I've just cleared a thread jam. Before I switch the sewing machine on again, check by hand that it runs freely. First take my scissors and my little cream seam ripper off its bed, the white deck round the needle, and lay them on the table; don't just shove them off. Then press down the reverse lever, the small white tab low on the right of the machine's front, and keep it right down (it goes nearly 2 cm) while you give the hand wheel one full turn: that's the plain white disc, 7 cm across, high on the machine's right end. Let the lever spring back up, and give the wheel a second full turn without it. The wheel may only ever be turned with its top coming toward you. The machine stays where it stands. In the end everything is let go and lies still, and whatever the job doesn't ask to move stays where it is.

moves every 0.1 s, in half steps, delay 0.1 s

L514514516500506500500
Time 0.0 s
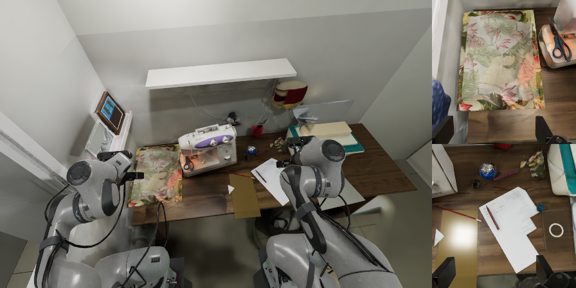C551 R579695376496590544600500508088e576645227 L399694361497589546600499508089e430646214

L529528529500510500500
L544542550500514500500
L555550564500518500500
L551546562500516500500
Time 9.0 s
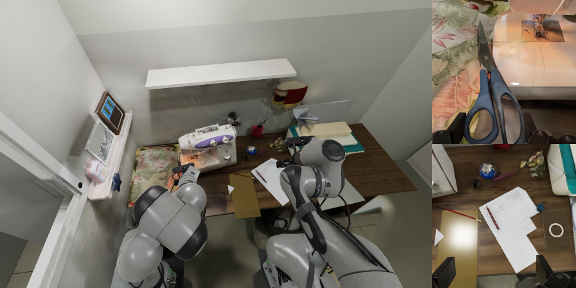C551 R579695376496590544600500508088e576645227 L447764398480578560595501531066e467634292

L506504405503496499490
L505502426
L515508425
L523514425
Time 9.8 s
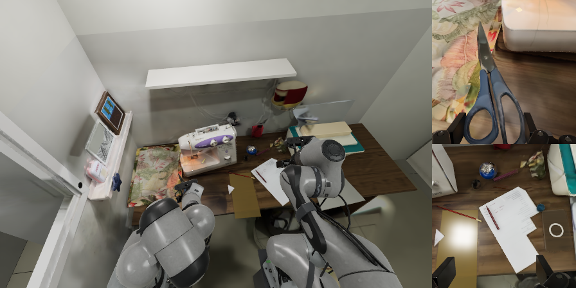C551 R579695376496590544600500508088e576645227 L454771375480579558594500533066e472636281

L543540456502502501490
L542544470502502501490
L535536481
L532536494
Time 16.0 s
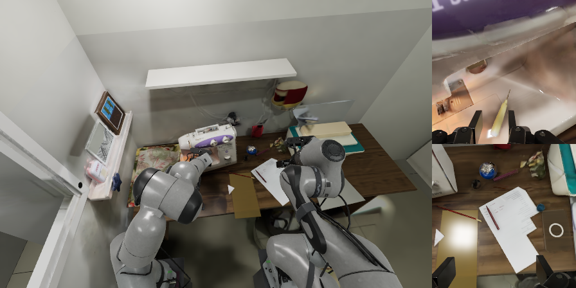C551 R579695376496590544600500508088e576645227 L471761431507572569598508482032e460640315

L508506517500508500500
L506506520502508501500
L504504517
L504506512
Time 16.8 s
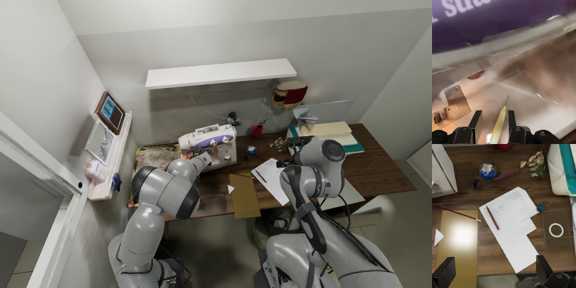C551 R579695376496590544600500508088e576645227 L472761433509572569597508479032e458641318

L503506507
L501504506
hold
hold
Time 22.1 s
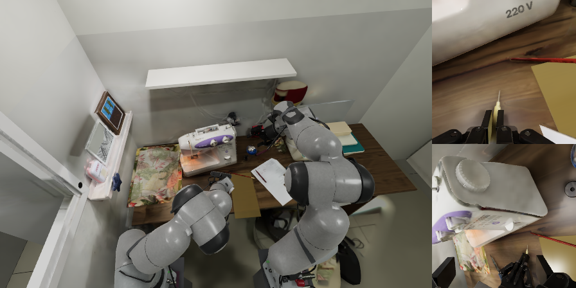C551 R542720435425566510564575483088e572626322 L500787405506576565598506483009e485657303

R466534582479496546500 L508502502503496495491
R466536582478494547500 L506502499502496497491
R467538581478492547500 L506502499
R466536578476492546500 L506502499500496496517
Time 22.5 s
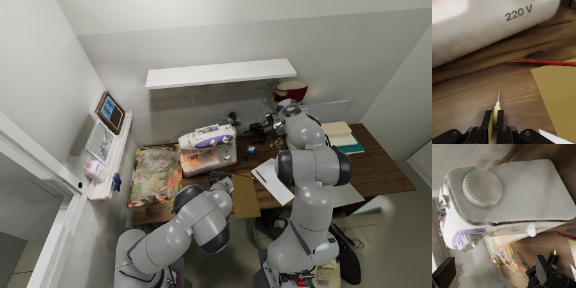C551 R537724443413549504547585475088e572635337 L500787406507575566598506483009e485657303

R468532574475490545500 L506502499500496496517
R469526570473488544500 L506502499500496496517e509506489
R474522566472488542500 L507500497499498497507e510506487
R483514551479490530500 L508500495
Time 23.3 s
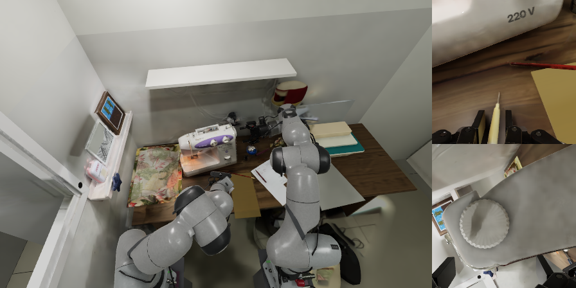C551 R529731457402516488519590460088e578665362 L500787406507575566599504485026e486658303

R495502527484490518500 L501500494
R496500526483490516500 L501500494
R497502524483490516500 L499500494
R495502523483490516500 L499500494
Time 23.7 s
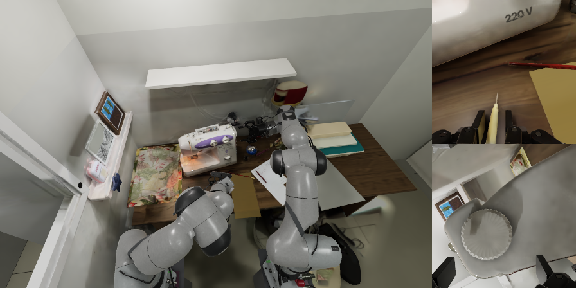C551 R528732459402509484515588456088e581674365 L501787406507575566599504485026e486658302

R498500518487492513500 L499500494
R500500516488492512500 L499500494
R501498514488492512500 L498500496
R503496511489494510500 L498500496
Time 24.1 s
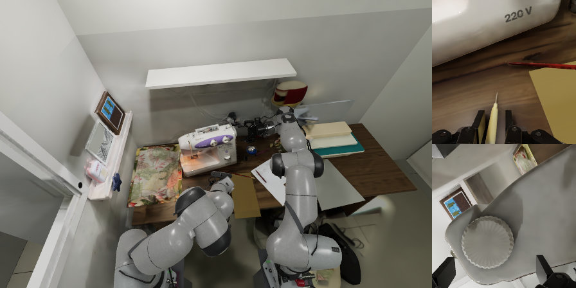C551 R527733461402503480513587452088e582683368 L501787406507575566599504485026e486658302

R505496508491496506500 L498500496
R504496505494498506500 L498500496
R505492503495498504500 L498500496
R503490502495498504500 L498500496
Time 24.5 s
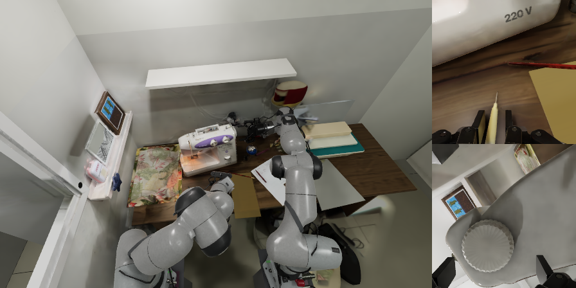C551 R527733462402501479511586451088e583688368 L501787406507575566599504485026e486658302

R503494502 L498500496
L498500496
L498500496
L498500496
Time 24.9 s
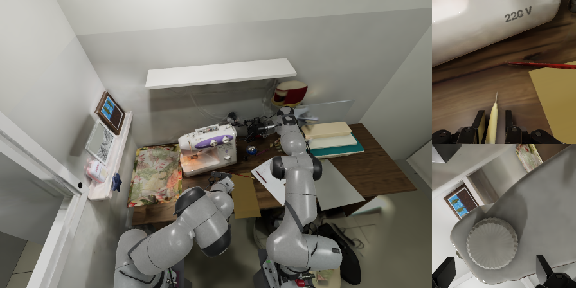C551 R528732462402499478511586450088e584690369 L501787406507575566599504485026e486658302

L498500496
L498500496
L498500496
L498500496
R500498500480500495500 L498476499
R500498500461500490500 L501452503496502502500
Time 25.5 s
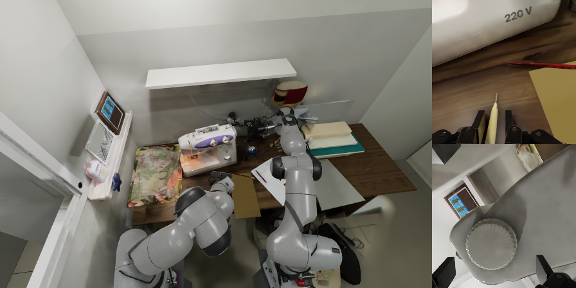C551 R527732462402499478512583445088e584690369 L501787406507575566599505485026e486657301

R500498500433500483500 L506426513493508503500
R500500500414500480500 L514400527492516502500
R501500498423500481500 L512400531492516502500
R501500498420502481500 L513396541492522502500
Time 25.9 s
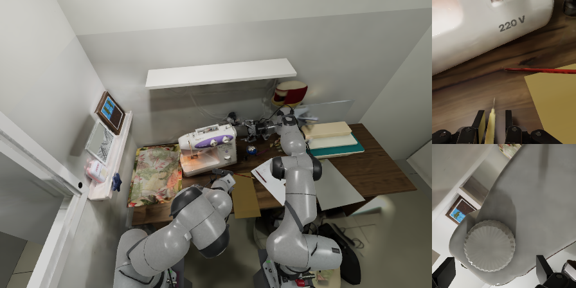C551 R527732462402499478518555418088e584690369 L503779408508578562598507479026e480651301

R501500498415500478500 L516398550491530504500
R501500498419502479500 L518406551493530503500
R501502498409500477500 L523404566496538502474
R501502498398500475500 L531402573499544502474
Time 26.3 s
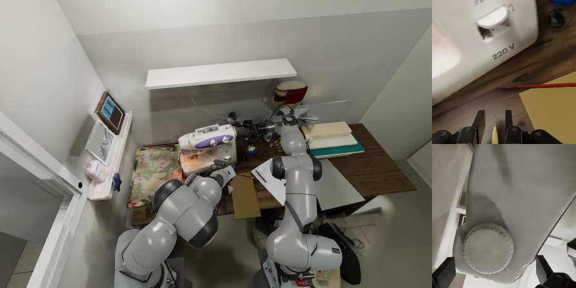C551 R527732462402499478521519404088e584690369 L504771413512582557594508468023e471643305

R499502497419500479500 L528418562502536501478
R499504497413500477500 L524418568509536501488
R499504497399500473500 L526424568514540499500
R501506498385500469500 L530434565517544499500
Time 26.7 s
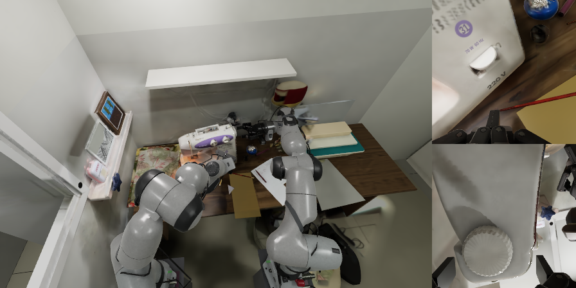C551 R527731462403498478522470407088e584690369 L508764419521582553587510451000e459638313

R501506498377500467500 L525436570519542495500
R490506505398498471500 L518442570523538493500
R479508511421498475500 L516446566524532491500
R479510511450498481500 L513456555521522492500
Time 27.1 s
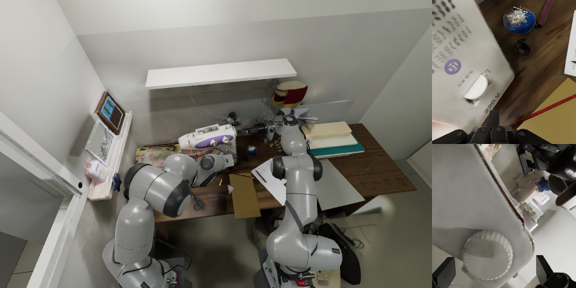C551 R527730463403497477517423438088e584691369 L511759425532579552576512436000e450638320

R476516513461496483500 L515468552520520491500
R476520513467496485500 L519476549520518491500
R477522511472496485500 L518478551518516490500
R477522507479496485500 L513482552518512490500
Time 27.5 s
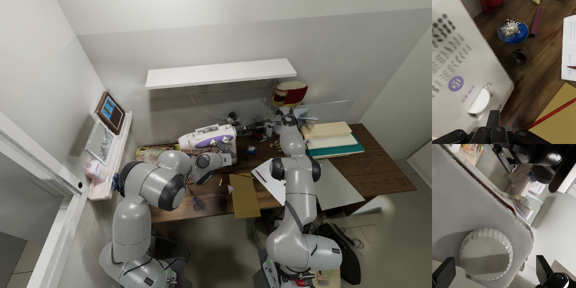C551 R524730464403497476514412455088e584694369 L512758427537576553571513431000e446640324

R476520504482496487500 L512482554517510492500
R477518503487496487500 L512484554517510492500
R481516500490498489500 L510480548514508492500
R484518500490498489500 L508478545514506492500
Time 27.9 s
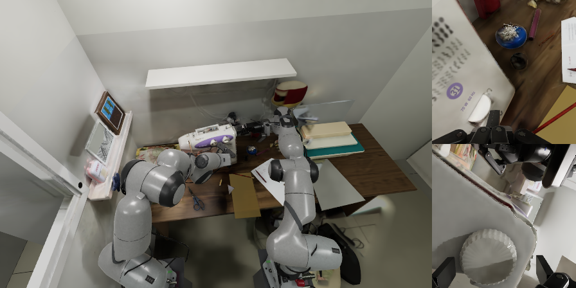C551 R522730464403497474513408463088e583697369 L513760430540575553569514429000e445642327

R484518500490498489500 L504474543513504494500
R488518500495498490500 L505472538513504494500
R490518501498498492500 L504472535513504494500
R492518502501500491500 L502472534510504495500
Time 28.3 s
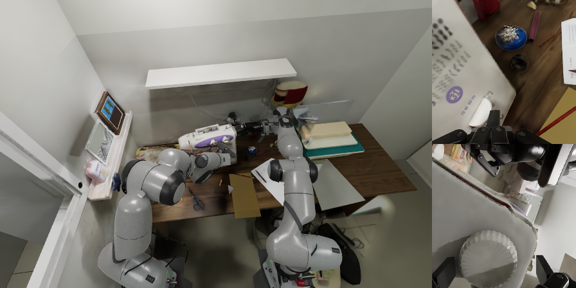C551 R521730464404497474512406468088e583698369 L514759431541573554568514428000e444643329

R493518500501500491500e496498500 L501480529509502496500
R493516500501500491500 L499488521507502497500
R492512502501500494500 L501496510
R493506503
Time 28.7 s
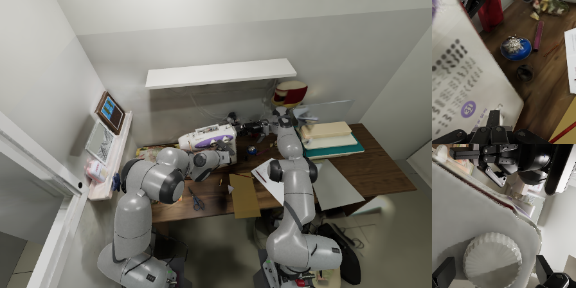C551 R520732464404499473510406468088e582698369 L513756435543570557568516428000e444644330

R496502502
hold
hold
hold
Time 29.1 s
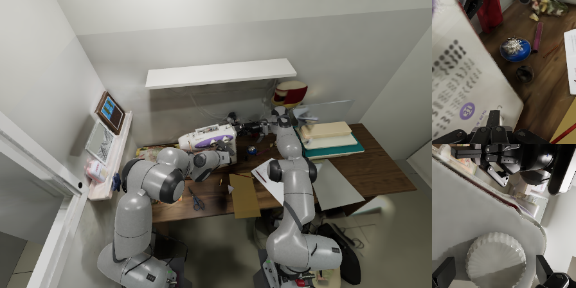C551 R520732464404500473509406467088e582698369 L514757435544570556568516428000e444644330

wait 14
L498504496
L499508494
L500518493
L501528491
R500500500500500500464 L502538489
R500500500500500500464 L505542491
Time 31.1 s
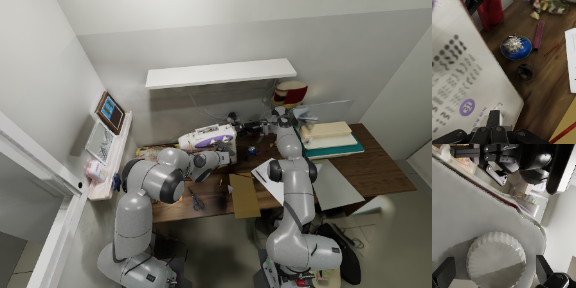C551 R520732464404500473509406467086e582698369 L513758434543571556568516428000e444645331

R500500500500500500467 L507542493
R500500500500500500476 L507542493
R500500500500500500486 L506544494
R500500500500500500488 L506546494
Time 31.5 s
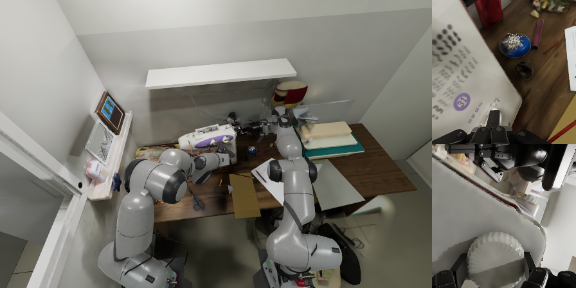C551 R520732464404500473509406467064e582698369 L513760434543570557568516429000e446646331

R500500500500500500488 L506546494
R500500500500500500488 L506548494
L505546496
L504540498
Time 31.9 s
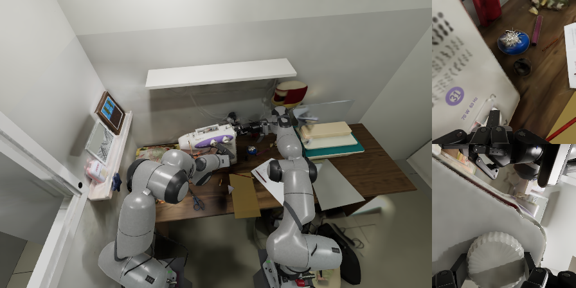C551 R520732464404500473509406467064e582698369 L514763433544570557568515429000e447647332

L504538498
L504538498
L504538498
L504538498
L504538498
L504538498
L504538498
R500500500522500506490 L504538498
R500500500544500513490 L504538498
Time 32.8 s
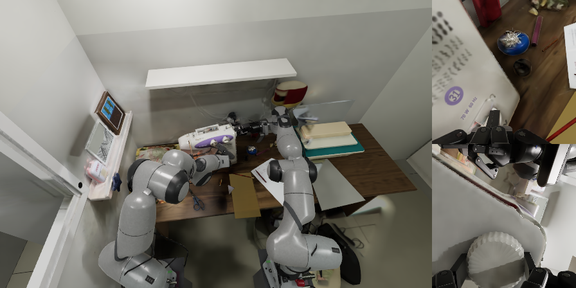C551 R520732464404500473509407465064e582698369 L514763433544569557568516429000e447647332

R500500500584500523490 L504538498
R500500500615500531490 L504538498
R500500500631500535490 L504538498
R500500500601500527490 L504538498
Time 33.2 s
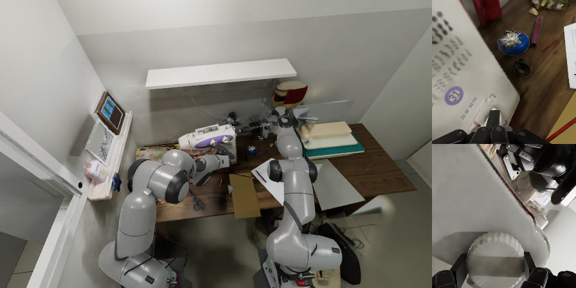C551 R520732464404500473521436426064e582698369 L514763433544569557568516429000e447647332

R500500500607500528490 L504538498
R500500500618500533490 L504538498
R500500500637500537490 L504538498
R500500500639500538490 L504538498
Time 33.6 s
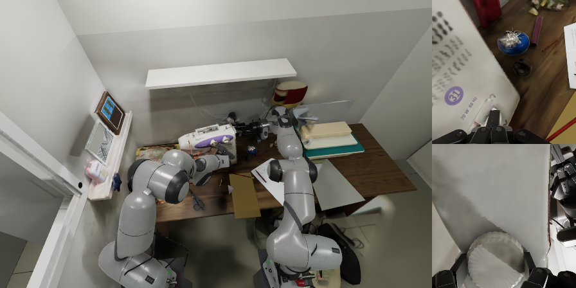C551 R520732464404500474526493404064e582698369 L514763433544569557568516429000e447647332

R500500500604500529490 L504538498
R499500502606500530490 L504538498
R499500502618500533490 L504538498
R499500502637500537490e507504500 L504538498
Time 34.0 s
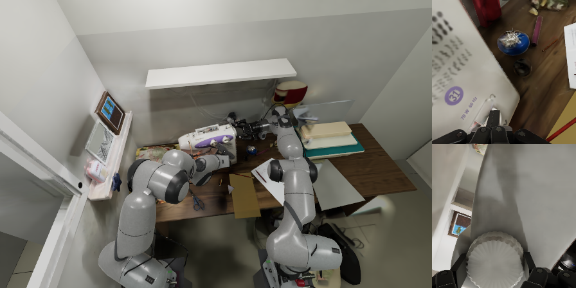C551 R520732464404499474522553418064e583698369 L514763433544569557568516429000e447647332

R499500502640500539490e507504500 L504538498
R499500502605500527490 L504538498
R499500502609500529490e503504499 L504538498
R499500502619500531490 L504538498
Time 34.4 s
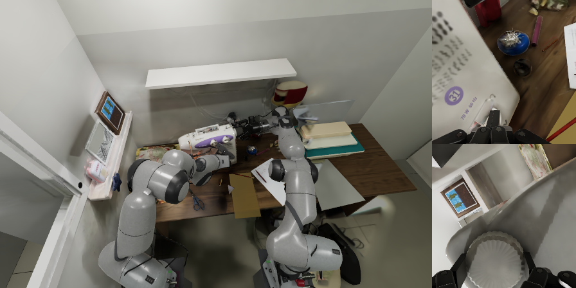C551 R520732463403498474505596472064e584699369 L514763433544569557568516429000e447647332

R499500502638500535490 L504538498
R499500502647500536490 L504538498
R499500502645500535490 L504538498
R497500501609500525490 L504538498
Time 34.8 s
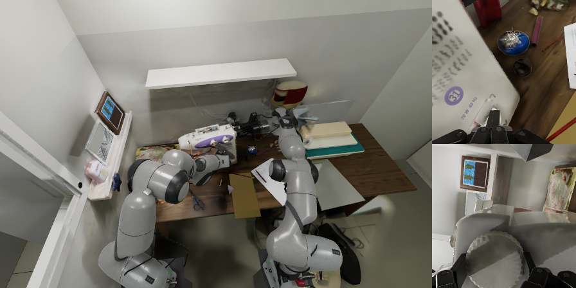C551 R520733464403497474488594533064e584699369 L514763433544569557568516429000e447647332

R497498501614500525490 L504538498
R497498501625500530490 L504538498
R497498501642500533490 L504538498
R497498501645500535490 L504538498
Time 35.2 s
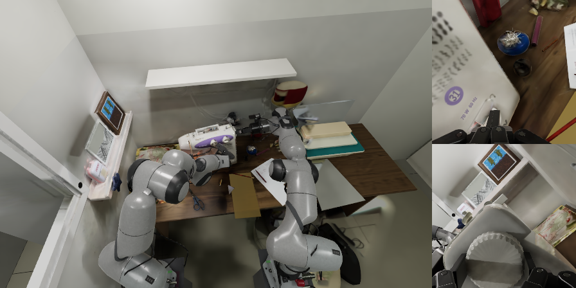C551 R520733464404498474476548584064e584699369 L514763433544569557568516429000e447647332

R497498501611500526490 L504538498
R497498501590500522490 L504538498
R499498502577500519490e503504499 L504538498
R497498501554500515490 L504538498
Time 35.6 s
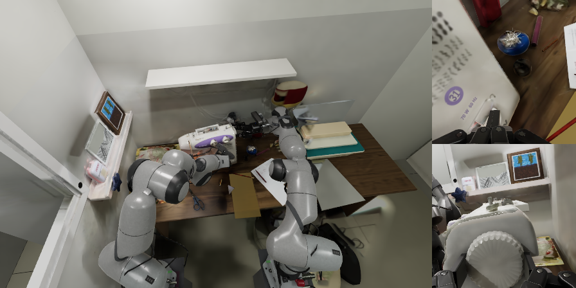C551 R520733464404499473473505596064e584699369 L514763433544569557568516429000e447647332

R497496501533500508490 L504538498
R498496499516500505490 L504538498
R498496499508500502490 L504538498
R498496499e500506500 L504538498
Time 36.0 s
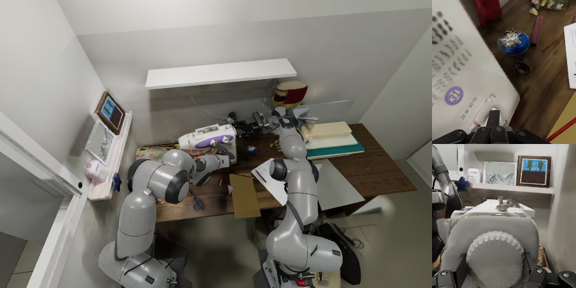C551 R520733464404500473473492596064e584699369 L514763433544569557568516429000e447647332

R498496499e500506500 L504538498
Re500506500 L504538498
Re500506500 L504538498
Re500506500 L504538498
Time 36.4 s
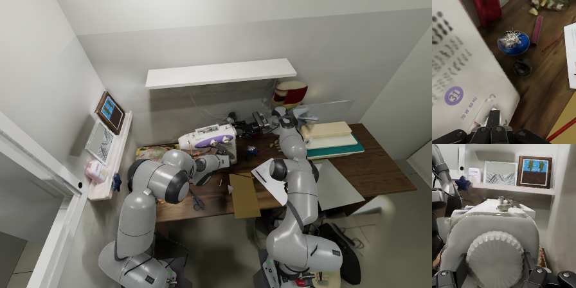C551 R520733464404500473473490596064e585699369 L514763433544569557568516429000e447647332

R498496499500500500525e500506500 L504538498
R498496499500500500525e498506499 L504538498
R498498499500500500524e497506501 L504538498
R502504501498500499515e500510500 L504538498
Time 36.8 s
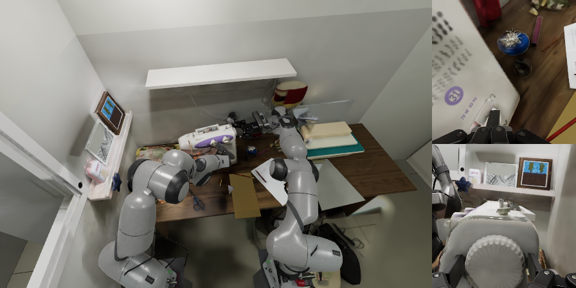C551 R519731464404499473473489596083e584698369 L514763433544569557568516429000e447647332

R504510500498500499506e500514500 L504538498
R504512500 L504538498
R503512502 L504538498
R503510502 L504538498
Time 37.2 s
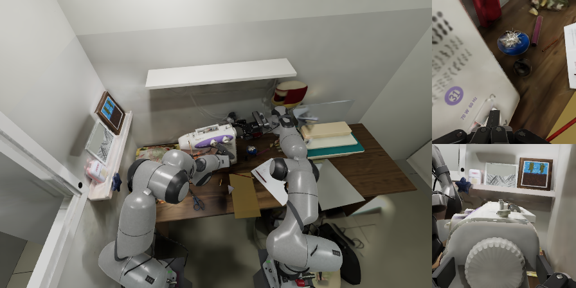C551 R519731464404500473473490596089e585698369 L514763433544569557568516429000e447647332

R503506502 L504538498
R501504503 L504538498
L504538498
L504538498
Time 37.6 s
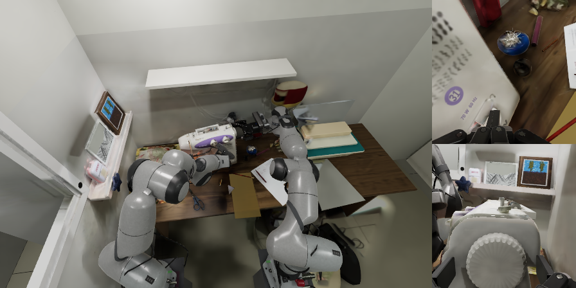C551 R520733464404500473473490596089e585698369 L514763433544569557568516429000e447647332

R510498506494502499500 L504538498
R516498508489504498500 L504538498
R521496508486506496500 L504538498
R518494509446506488500 L504538498
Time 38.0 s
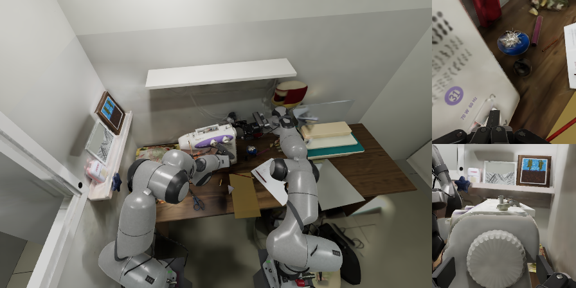C551 R522733464403501474474497597089e585699369 L514763433544569557568516429000e447647332

R513494506406504478500 L504538498
R504492505377504471500 L504538498
R499492502364502469500 L504538498
R497492501358502467500 L504538498
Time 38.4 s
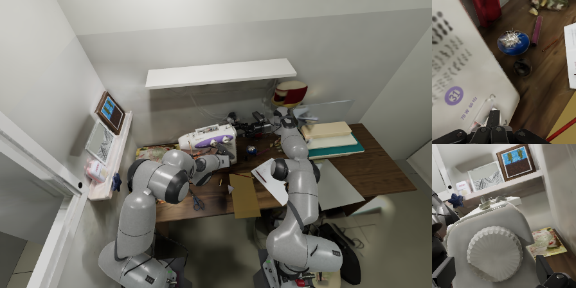C551 R523733465403500476478546586089e586699369 L514763433544569557568516429000e447647332

R497492498357502466500 L504538498
R497492498354500467500 L504538498
R498492496354500467500 L504538498
R498492496354500467500 L504538498
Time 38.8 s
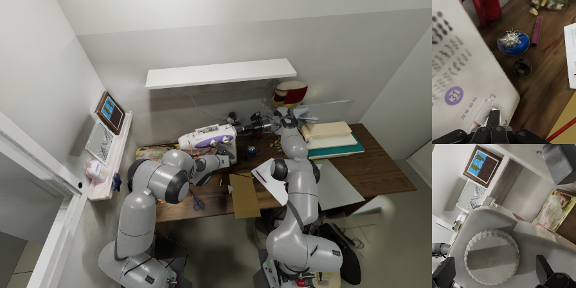C551 R523734465403500476495597523089e586699369 L514763433544569557568516429000e447647332

R498492496352500466500 L504538498
R496492495352500466500 L504538498
R496492495352500466500 L504538498
R497490493352500466500 L504538498
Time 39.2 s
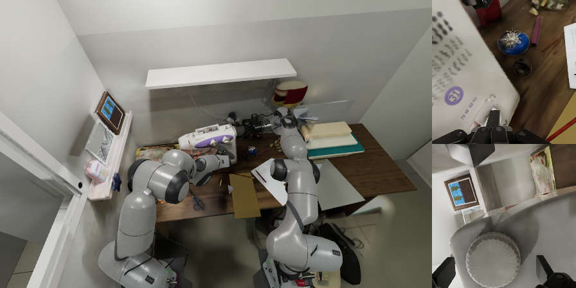C551 R523734465403501477510591459089e585699369 L514763433544569557568516429000e447647332

R497490493352500466500 L504538498
R499490494352500466500 L504538498
R499488494352502466500 L504538498
R499488494350502465500e506470499 L504538498
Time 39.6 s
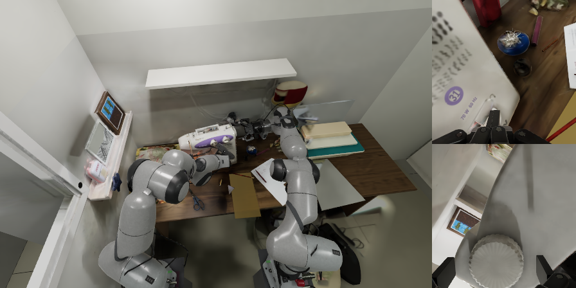C551 R523734465403501477522536410089e585699369 L514763433544569557568516429000e447647332

R497488493350500465500 L504538498
R497488493350502465500 L504538498
R499490494349502464500 L504538498
R499492494349502464500 L504538498
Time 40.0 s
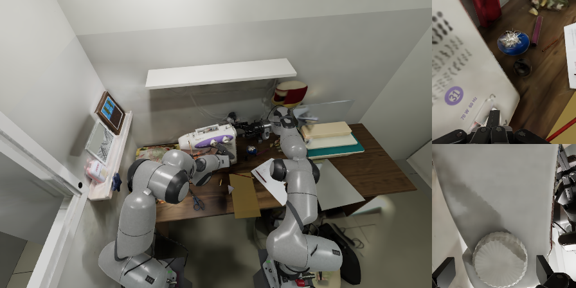C551 R523733465403500476522462410089e585699369 L514763433544569557568516429000e447647332

R500492496349502464500 L504538498
R494492494384500471500 L504538498
R488492493421498480500 L504538498
R483492490447498486500 L504538498
